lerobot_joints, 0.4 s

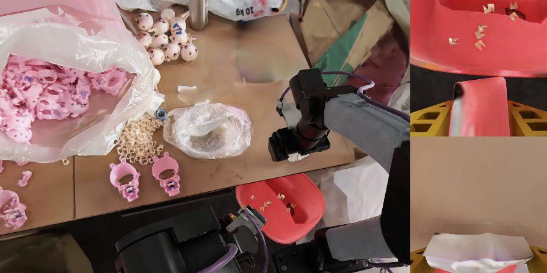R joints -3 88 49 -48 -1 -6, 250 -227 41, 6 1 -100, 5 -100 0, 70. L joints -77 114 16 49 -13 -14, 108 -75 -63, 37 -57 -73, -84 -54 -1, 37. Camera 10 42 727, 42 -9 -90, -20 -98 0
{"right_j1.pos": -3.0, "right_j2.pos": 87.6, "right_j3.pos": 48.7, "right_j4.pos": -47.8, "right_j5.pos": -0.5, "right_j6.pos": -5.7, "right_grip.pos": 75, "left_j1.pos": -76.7, "left_j2.pos": 113.8, "left_j3.pos": 16.2, "left_j4.pos": 48.9, "left_j5.pos": -13.1, "left_j6.pos": -14.0, "left_grip.pos": 39}

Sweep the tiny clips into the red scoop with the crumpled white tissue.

{"right_j1.pos": -13.6, "right_j2.pos": 98.1, "right_j3.pos": 60.7, "right_j4.pos": -48.3, "right_j5.pos": -0.6, "right_j6.pos": -14.2, "right_grip.pos": 69, "left_j1.pos": -76.7, "left_j2.pos": 113.8, "left_j3.pos": 16.2, "left_j4.pos": 48.9, "left_j5.pos": -13.1, "left_j6.pos": -14.0, "left_grip.pos": 0}
